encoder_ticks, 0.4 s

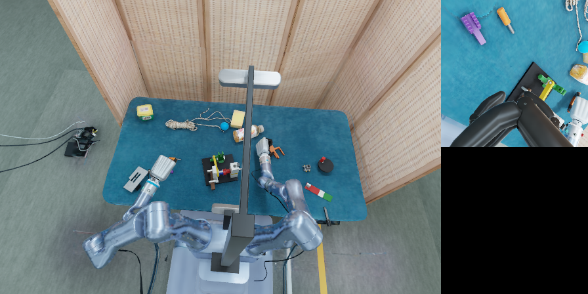R joints 55 -123 27 -30 -50 44 -90, 545 -214 11, 17 -36 -92, 87 49 -3, 49, tips -35 94 119, -52 131 136, -52 87 95, -55 85 65, -70 83 53. L joints 19 -90 -42 -91 -39 -55 197, 323 287 179, 37 -35 -86, 73 -47 50, 25, tips 21 100 114, 44 116 137, 38 76 82, 48 74 63, 62 70 51. Camera -155 32 1297, 47 2 -88, 8 -100 2
2677,644,2351,1702,1480,2544,1025,49,-35,94,119,-52,131,136,-52,87,95,-55,85,65,-70,83,53,2264,1026,1566,1016,1608,1426,4289,25,21,100,114,44,116,137,38,76,82,48,74,63,62,70,51

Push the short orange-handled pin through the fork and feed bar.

2633,766,2403,1422,1593,2592,868,0,-35,94,119,-52,131,136,-52,87,95,-55,85,65,-70,83,53,2264,1026,1566,1016,1608,1426,4289,30,20,100,114,44,116,137,38,76,82,48,74,63,62,70,51
